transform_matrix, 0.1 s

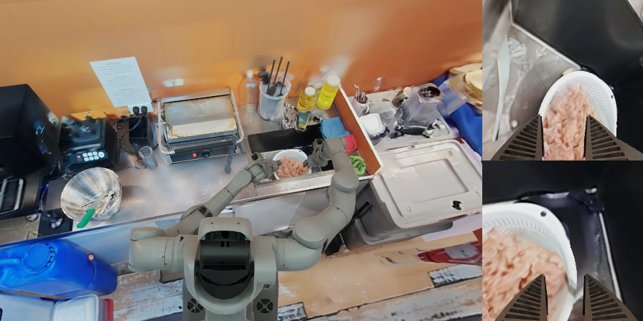R 615 -434 87, 28 4 -96, 6 -100 -3, 50. L 584 -238 123, 51 -41 -76, 36 -70 62, 57. Camera -161 -30 1450, 51 -1 -86, 1 -100 2
right matrix: 0.957 0.060 0.284 0.615 0.050 -0.998 0.043 -0.434 0.286 -0.026 -0.958 0.087; gripper: 0.050
left matrix: 0.780 0.363 0.510 0.584 0.591 -0.696 -0.408 -0.238 0.206 0.620 -0.757 0.123; gripper: 0.057

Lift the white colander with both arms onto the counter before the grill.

right matrix: 0.959 0.062 0.276 0.617 0.052 -0.998 0.041 -0.434 0.278 -0.025 -0.960 0.065; gripper: 0.052
left matrix: 0.781 0.362 0.509 0.583 0.589 -0.698 -0.407 -0.238 0.208 0.618 -0.758 0.123; gripper: 0.058
